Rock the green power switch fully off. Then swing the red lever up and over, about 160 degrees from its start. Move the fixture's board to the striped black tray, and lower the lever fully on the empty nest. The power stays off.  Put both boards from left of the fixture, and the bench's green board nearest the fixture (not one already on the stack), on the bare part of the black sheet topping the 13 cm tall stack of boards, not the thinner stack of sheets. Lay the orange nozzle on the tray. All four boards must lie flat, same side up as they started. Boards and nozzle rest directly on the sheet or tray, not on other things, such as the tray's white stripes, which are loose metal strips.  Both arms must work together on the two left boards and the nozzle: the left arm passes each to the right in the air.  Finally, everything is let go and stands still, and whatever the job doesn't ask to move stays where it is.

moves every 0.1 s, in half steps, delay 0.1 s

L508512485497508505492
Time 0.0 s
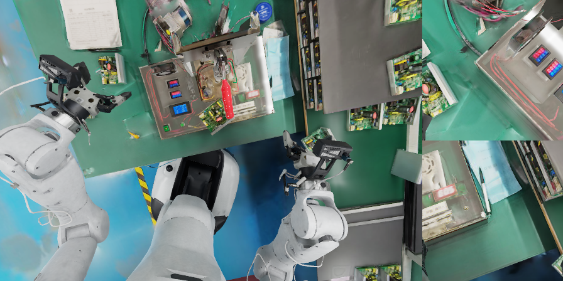C602 R569628231510557582599502487121e551621109 L426627270542560568586497449120e397615153

L514522471494516508492
L525540449490528515481
L532550437487536520485
L541564419484546523472
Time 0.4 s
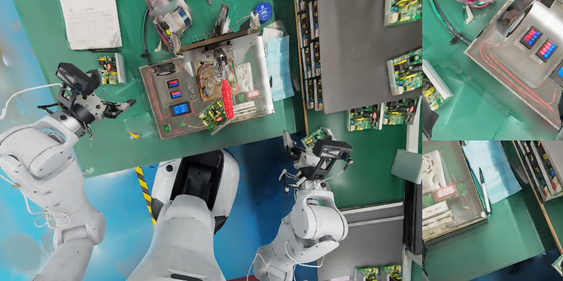C602 R569628231510557582599502487121e551621109 L430633263547566558578501437105e393614152

L545570410483550526480
L546574406481552528469e431464507
L547574405481552528479e427460521
L541580405484550530470
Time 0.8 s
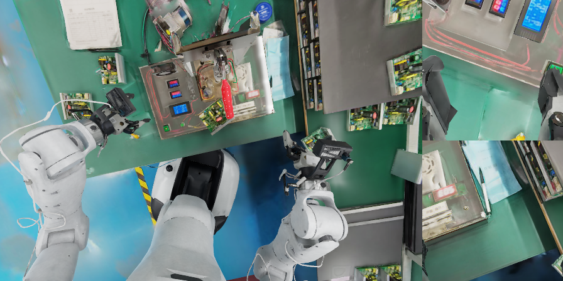C602 R569628231510557582599502487121e551621109 L439646246549581533551504414070e384609152

L544584406483550528480
L537584433489534518481e479484529
L528584459494518508490e483488521
L513570473495508506492
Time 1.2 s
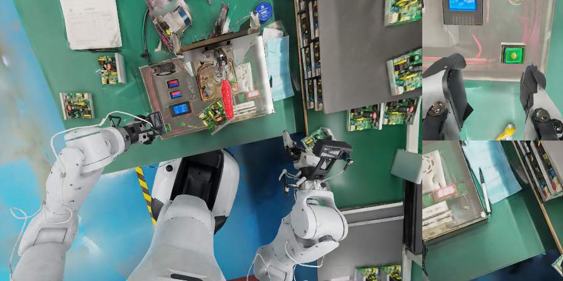C602 R569628231510557582599502487121e551621109 L447664230542590512524502403040e378606157

L511552482
L508526493
L503510495e493494506
Le490492507
